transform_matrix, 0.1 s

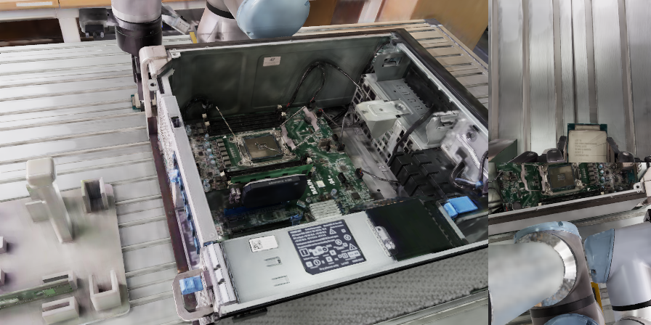R 143 -210 12, 0 0 -100, -100 5 0, 46. Camera 764 -267 510, -62 28 -73, 30 95 11
matrix: -0.049 -0.999 0.001 0.143 -0.999 0.049 -0.001 -0.210 0.001 -0.001 -1.000 0.012; gripper: 0.046

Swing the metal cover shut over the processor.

matrix: -0.049 -0.999 0.000 0.143 -0.999 0.049 0.001 -0.210 -0.001 0.000 -1.000 0.012; gripper: 0.006
